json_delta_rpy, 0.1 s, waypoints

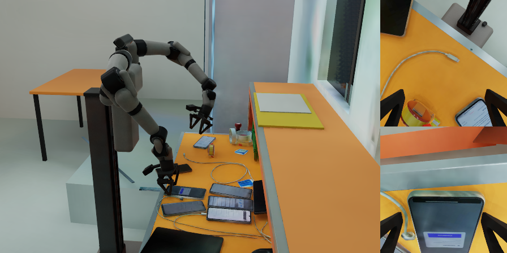R 259 -326 21, 17 -3 -99, 11 99 -1, 89. L 329 81 140, -41 -30 -86, -59 81 0, 89. Camera 482 -1755 828, -9 93 -34, 100 10 0

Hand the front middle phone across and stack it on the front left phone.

{"right": {"position": {"x": 1.3, "y": 0.7, "z": 0.3}, "rotation": {"roll": 0.5, "pitch": -0.1, "yaw": 0.4}, "grip": 1.00}, "left": {"position": {"x": 0.4, "y": -0.2, "z": -0.3}, "rotation": {"roll": 0.0, "pitch": 0.0, "yaw": 0.1}, "grip": 1.00}}
